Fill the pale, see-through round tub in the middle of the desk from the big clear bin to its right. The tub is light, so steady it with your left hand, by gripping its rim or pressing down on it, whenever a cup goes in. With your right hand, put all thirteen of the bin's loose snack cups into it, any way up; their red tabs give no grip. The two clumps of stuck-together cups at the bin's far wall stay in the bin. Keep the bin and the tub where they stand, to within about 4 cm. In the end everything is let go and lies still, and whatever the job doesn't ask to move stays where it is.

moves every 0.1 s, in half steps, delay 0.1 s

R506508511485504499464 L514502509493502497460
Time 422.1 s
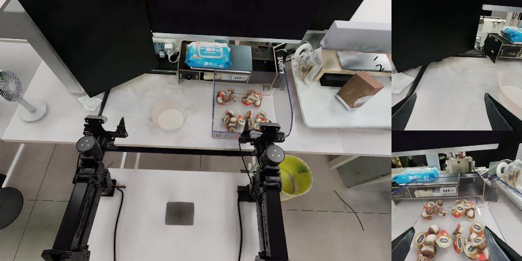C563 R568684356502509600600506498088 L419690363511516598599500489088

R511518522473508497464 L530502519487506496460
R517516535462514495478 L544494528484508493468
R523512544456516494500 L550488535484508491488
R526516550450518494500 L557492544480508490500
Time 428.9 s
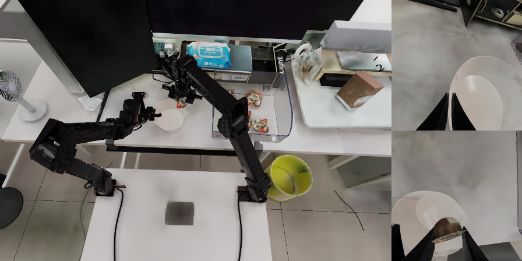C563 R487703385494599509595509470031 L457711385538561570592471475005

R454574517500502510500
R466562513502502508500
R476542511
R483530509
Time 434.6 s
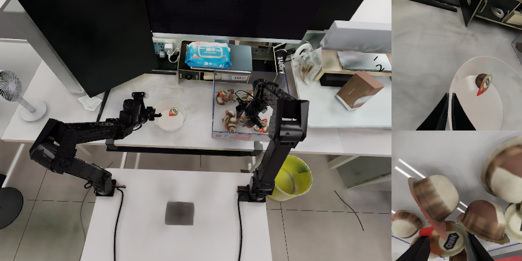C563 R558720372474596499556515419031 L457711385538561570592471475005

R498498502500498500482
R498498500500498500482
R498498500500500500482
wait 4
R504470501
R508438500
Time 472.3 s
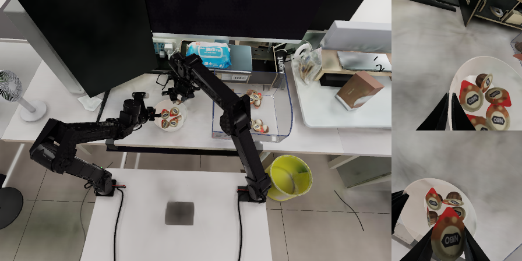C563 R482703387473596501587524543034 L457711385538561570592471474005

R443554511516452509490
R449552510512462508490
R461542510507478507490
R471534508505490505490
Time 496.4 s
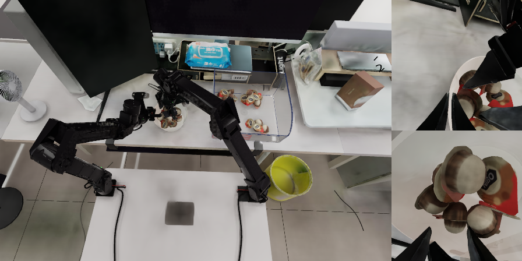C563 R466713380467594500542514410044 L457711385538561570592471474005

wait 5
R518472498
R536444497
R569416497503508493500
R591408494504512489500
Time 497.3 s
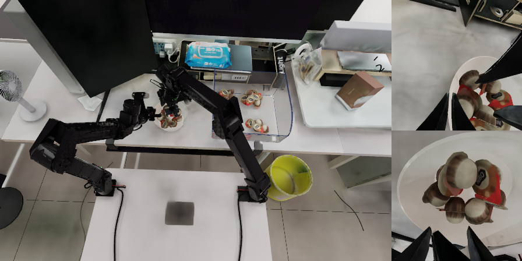C563 R472703381466594501539515409044 L457711385538561570592471474005

R613416492503516485509
R625424492503518483509
R635438494501518484505
R639448491499518484500
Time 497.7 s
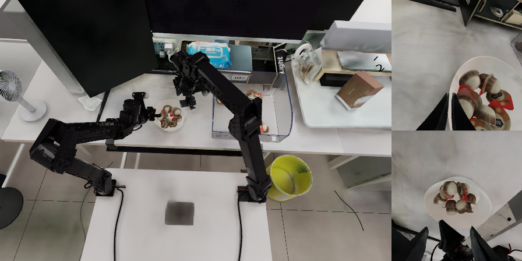C563 R493686380474596507529515406053 L457711385538561570592471474005

R645464492496518480500
R647474492494518479500
R651494489488516478500
R653508488486516478500
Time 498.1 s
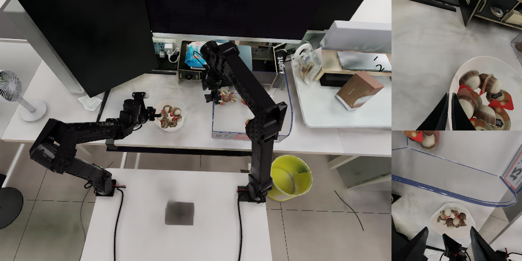C563 R525679379486599506515508401053 L457711385538561570592471474005

R648530485481516477500
R643544482481514475500
R634562478479514474500
R628572475476514472500
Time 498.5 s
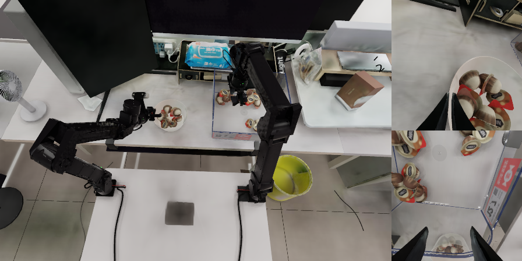C563 R549686377499600496504496400053 L457711385538561570592471474005

R608580477477514474500
R590588478477512476500
R558580483482508479500
R536566485486506482500
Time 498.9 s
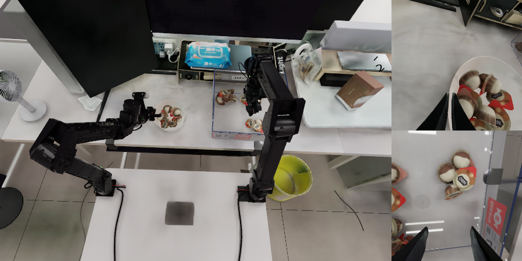C563 R567702372512597481493482402053 L457711385538561570592471474005

R519538492492502489500
R509518496495500495500
R507506495
R505504495
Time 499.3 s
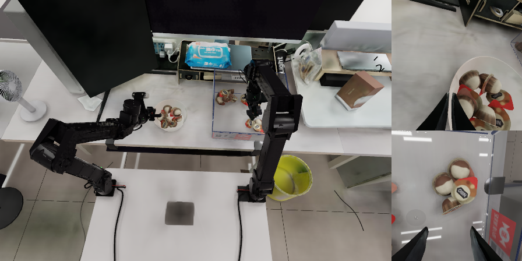C563 R568705372514597480492481402053 L457711385538561570592471474005

R505504493
R505504493
R505504493
R503504495
R501502496
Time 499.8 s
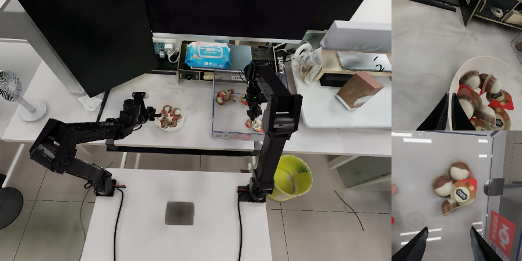C563 R568706372515597479492480402053 L457711385538561570592471474005

hold
hold
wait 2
R502524498502506487500
R505548493503514475500
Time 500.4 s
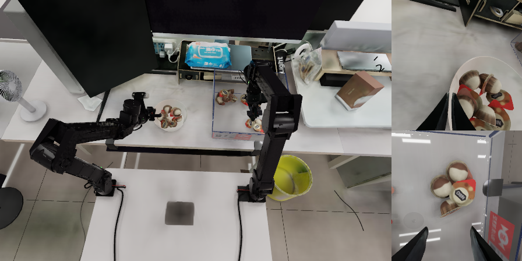C563 R569707370518596478491479403053 L457711385538561570592471474005

R509560494506514478500
R516560497508510486500
R516546501507506493500
R513536504506504497500
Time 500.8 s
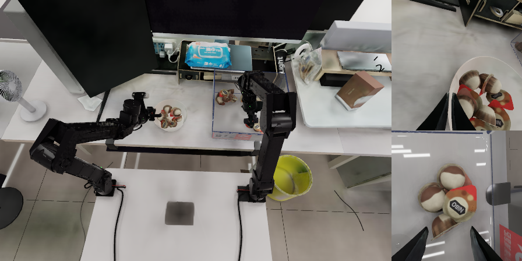C563 R571718368527594477484481403053 L457711385538561570592471474005

R505518505506502499460
R503508506504500499460
R501502506502500500474
R501500506502500500481
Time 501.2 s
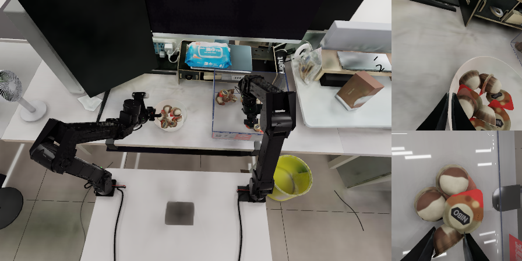C563 R571720368527594478483482403033 L457711385538561570592471474005

R501500506502500500481
R501500506502500500481
R501500504
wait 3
R487470509
R474440513502498502490
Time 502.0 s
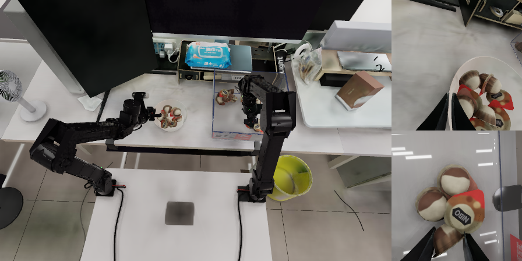C563 R571719369527594480483484403033 L457711385538561570592471474005

R451408512506490509490
R434390507507484515490
R414386509510480518490
R405392504508478521490
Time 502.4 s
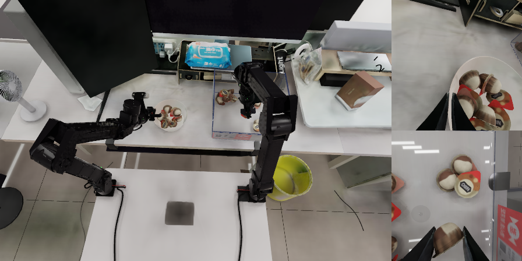C563 R560700375522597490492491401033 L457711385538561570592471474005

R392402501508476521490
R385408498508478521490
R373426494508478521490
R366444492508478521490
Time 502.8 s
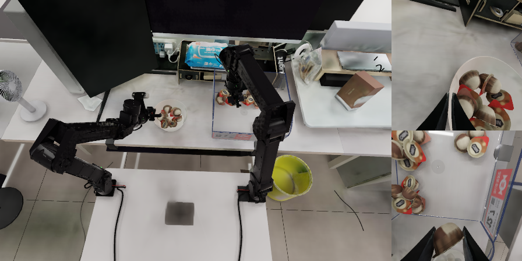C563 R538682377510599502510501400033 L457711385538561570592471474005

R359478487508480521490
R355500486508480521490
R354528494511480522490
R358546501512480522490
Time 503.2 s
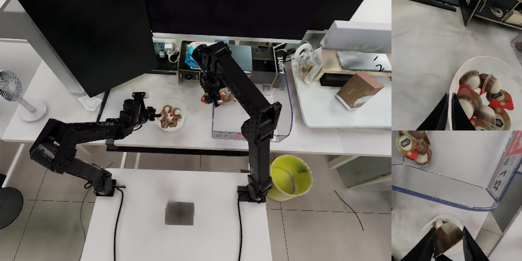C563 R511681375498600508525509404033 L457711385538561570592471474005

R367566508514480522490
R374580512515480524490
R389584518515480524490
R400584520515480524490
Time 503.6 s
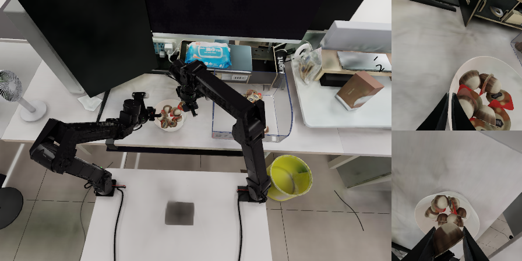C563 R488697376485598515535520409033 L457711385538561570592471474005

R420576520512484518490
R436566517509488515490
R458548512504492511490
R469534508502496508490
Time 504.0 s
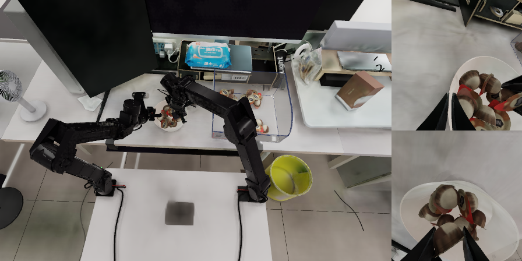C563 R477712380476595519540527412033 L457711385538561570592471474005

R480516504501498504514
R487506498501498504513
R491496498501498504509
R494496499
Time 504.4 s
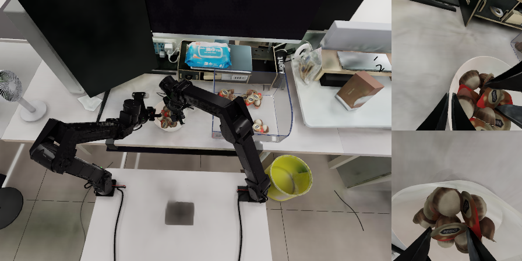C563 R476715380476595519540528413044 L457711385538561570592471474005

R493494497
R493494497
R496494499
R496496499
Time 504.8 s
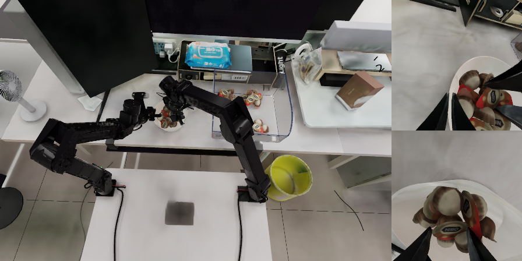C563 R476715380475595519540528413044 L457711385538561570592471474005

R498496498
R498496498
hold
hold
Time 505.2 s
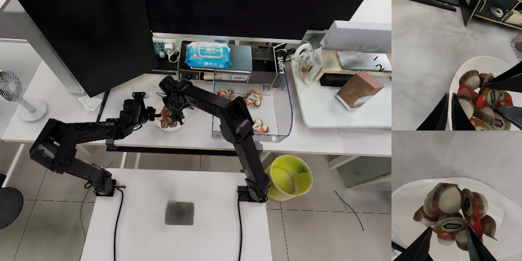C563 R475714380474595519540528413044 L457711385538561570592471474005

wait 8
R513470495
R526438489
R549406480495496493500
R567392477489492486500
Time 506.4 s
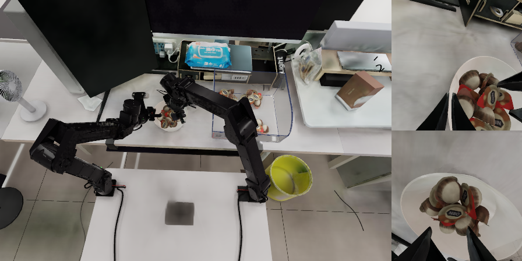C563 R479703378474595518541528413044 L457711385538561570592471474005

R595398473484488483510
R612410470482486479510
R633434474480486480506
R644454474480484480500
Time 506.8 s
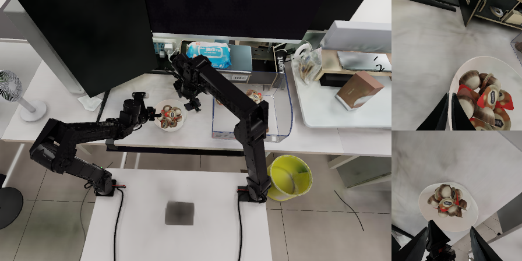C563 R498684375482598509550517415053 L457711385538561570592471474005

R651476481482484479500
R652488484482484481500
R654506486482482481500
R654518486482482481500
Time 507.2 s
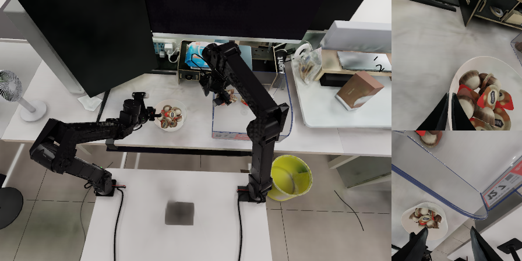C563 R527680373492600497557503418053 L457711385538561570592471474005

R650532483482482481500
R645542482482482481500
R637556481484482481500
R631566482484482483500
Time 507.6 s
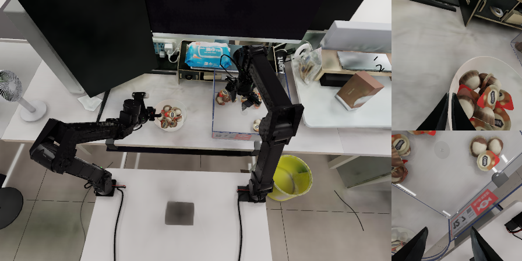C563 R558689369504599485565486425053 L457711385538561570592471474005

R611574482487482484500
R596580481487484484500
R562570486491486487500
R541560490494490489500
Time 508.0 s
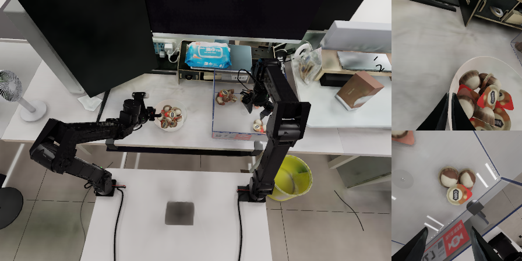C563 R573701366513597480569477431053 L457711385538561570592471474005

R520536496495494495500
R510516498
R506506497
R503504495
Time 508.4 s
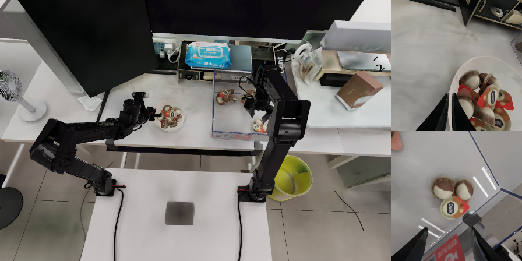C563 R575705366515597480571475433053 L457711385538561570592471474005

R505504495
R505504495
R503502495
R501500496
hold
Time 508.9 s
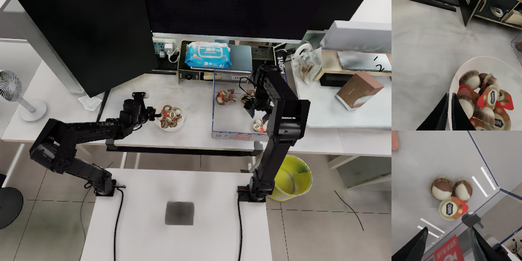C563 R576706365515596478570474434053 L457711385538561570592471474005

hold
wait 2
R504526497
R507552495
R509562494
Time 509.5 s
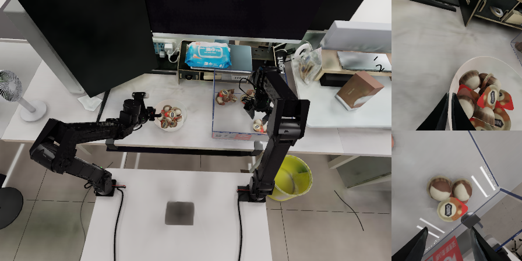C563 R576710364515596477570473434053 L457711385538561570592471474005

R509558496
R508542498
R506532501
R503516504504500499460
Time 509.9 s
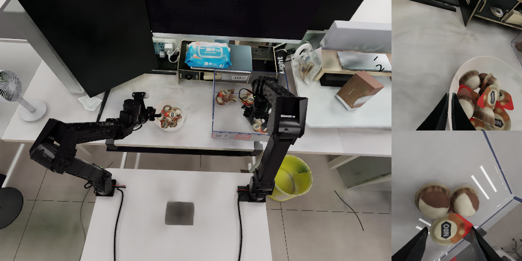C563 R578718363515596478570473434053 L457711385538561570592471474005

R500508502502500500460
R500504502502500500473
R500502502502500500480
R500502502502500500480
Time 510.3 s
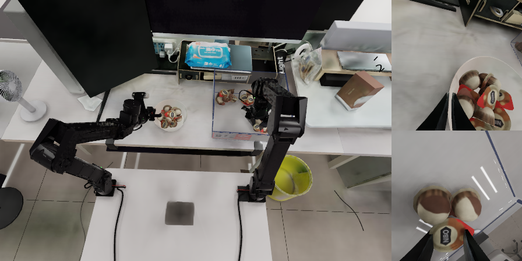C563 R578719363516596478570473434034 L457711385538561570592471474005

R500502502502500500480
hold
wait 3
R489472506
R480440514503500504490
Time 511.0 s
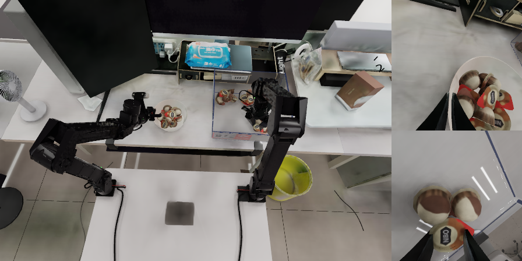C563 R577718363516596479570474434034 L457711385538561570592471474005

R457406521508502511490
R436388519514504520490
R414386519515504524490
R402392519515506526490
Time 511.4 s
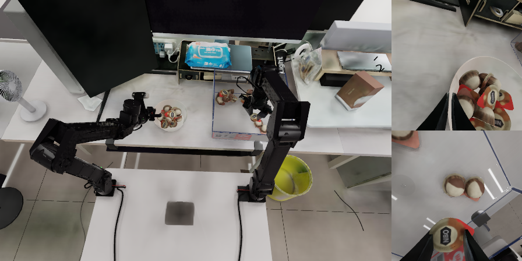C563 R567700370508599489572487432034 L457711385538561570592471474005

R389406518513506526490
R383412515511506524490
R372426513509506523490
R366440512509506523490
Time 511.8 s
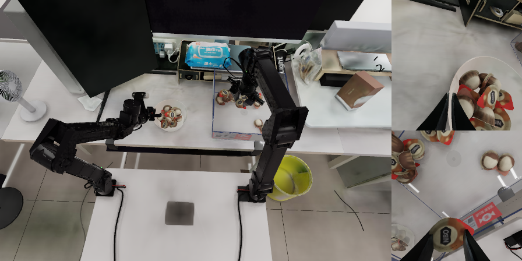C563 R545683375494600499572504431034 L457711385538561570592471474005

R360462511504506522490
R355474510504506520490
R355498508502508518490
R355514508500508518490
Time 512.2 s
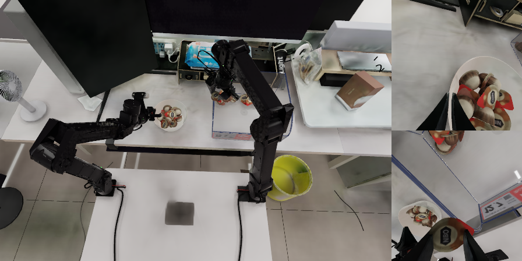C563 R518679377483599503570514430034 L457711385538561570592471474005

R358532512500508518490
R362542513499506516490
R368554514497506517490
R374564512495506515490
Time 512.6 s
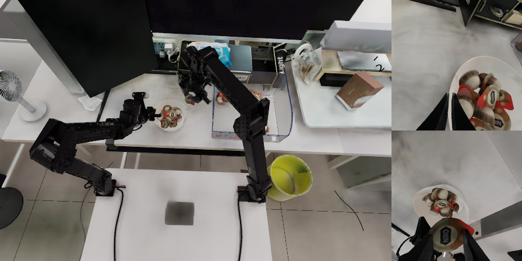C563 R491689380475597503567519429034 L457711385538561570592471474005

R388570510494506513490
R398572508494506513490
R420562508496506513490
R436556506496504511490
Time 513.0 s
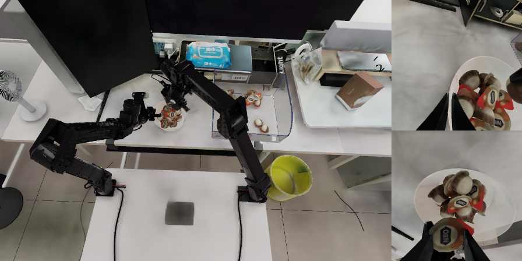C563 R472707381470595500564520426034 L457711385538561570592471474005

R456538507497504507490
R470530502
R482510500501500504514
R490498500501500506513
